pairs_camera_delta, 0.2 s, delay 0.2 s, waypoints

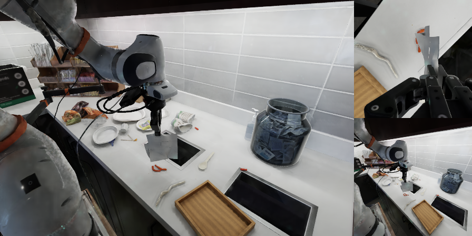R -75 56 687, 2 86 50, 3 -50 86, 9. Camera 579, -2 -87 -49

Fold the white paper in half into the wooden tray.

position x=+119 y=+45 z=-79 rotation rx=-0.2 ry=+25.4 rz=+14.4 grip=-8
